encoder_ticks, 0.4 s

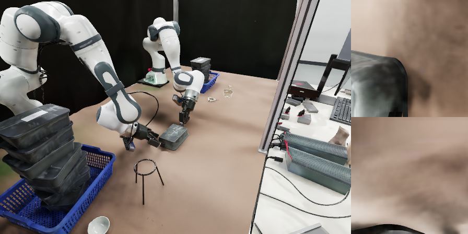R joints 18 31 10 -130 151 150 1, 494 -204 14, 49 60 -63, -80 60 -5, 88. L joints -51 53 10 -87 -84 145 -156, 532 -50 22, 1 -68 -73, 0 73 -68, 0. Camera 948 -853 630, -42 75 -51, 87 49 0
2257,2397,2166,574,3762,3750,2059,88,1467,2649,2164,1057,1088,3695,270,0

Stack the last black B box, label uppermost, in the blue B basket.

2339,2365,2134,576,3820,3756,1885,88,1460,2654,2166,1067,1094,3690,256,0
